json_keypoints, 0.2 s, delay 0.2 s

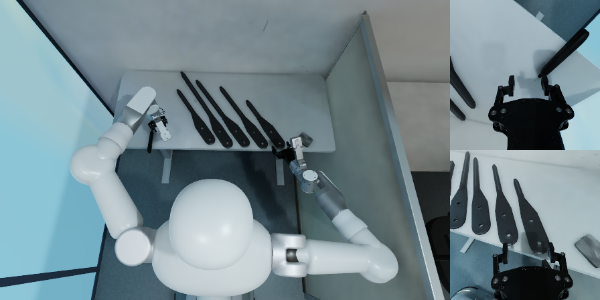R 481 -291 92, 81 31 -49, 35 -94 0, 70. L 554 312 92, 7 4 -100, -57 82 0, 46. Camera -4 -19 1202, 38 0 -93, 5 -100 2
{"right": {"points": [383.2, -327.8, 150.7, 465.2, -248.9, 91.7, 496.6, -333.1, 91.4]}, "left": {"points": [545.6, 307.1, 211.7, 535.1, 339.4, 92.0, 573.0, 285.3, 92.3]}}

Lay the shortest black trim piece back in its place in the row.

{"right": {"points": [366.8, -333.9, 152.0, 448.8, -255.4, 92.4, 479.9, -340.2, 91.9]}, "left": {"points": [545.7, 307.3, 211.7, 535.1, 339.4, 91.9, 573.0, 285.2, 92.3]}}
